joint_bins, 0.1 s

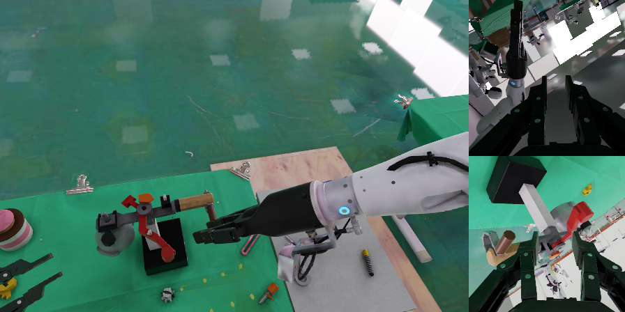R joints 95 -41 -89 64 -45 -51 -133, 473 -85 243, 25 71 -66, -60 65 47, 40. L joints -64 22 96 -68 -26 70 -93, 391 131 373, 50 -86 -9, 79 41 45, 22. Camera 220 -48 763, 63 -19 -75, -20 -98 7

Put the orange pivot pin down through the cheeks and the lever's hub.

124 132 128 130 132 133 135 107 128 128 128 128 128 128 128 59
